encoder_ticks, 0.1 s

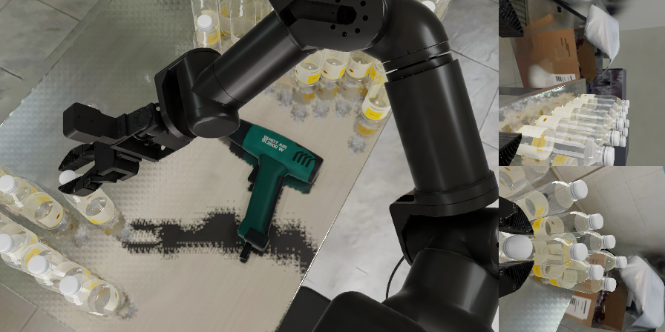R joints 51 -147 -30 -105 -119 -8 -6, 606 -74 218, 64 51 -57, 63 -78 0, 32. L joints 45 12 5 -147 12 22 -2, 373 220 129, 95 -15 -27, -16 -99 1, 105. Camera 166 24 1007, 19 -33 -92, -86 -50 0
2632,380,1709,848,695,1957,1979,32,2558,2183,2109,376,2180,2302,2027,105

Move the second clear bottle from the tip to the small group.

2638,377,1709,852,697,1952,1977,24,2558,2183,2109,376,2180,2302,2027,105
